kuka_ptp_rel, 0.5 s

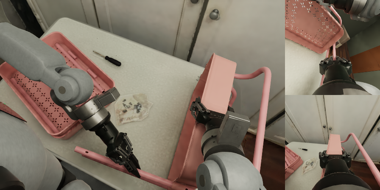R joints -90 -11 15 129 88 3 19, 445 -274 264, 77 28 -58, 31 -95 -5, 78. L joints 16 -57 67 -114 -96 24 -7, 176 -204 185, -20 -83 -52, -71 -25 66, 17. Camera 103 -266 833, 38 26 -89, 57 -82 0

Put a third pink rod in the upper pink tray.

R: PTP_REL {A1 0.07, A2 -0.01, A3 -0.18, A4 -0.18, A5 0.07, A6 0.22, A7 -0.39}
R: GRIP(33.9)
L: PTP_REL {A1 -1.32, A2 4.19, A3 2.22, A4 -2.82, A5 1.07, A6 -1.22, A7 1.93}
L: GRIP(0.0)
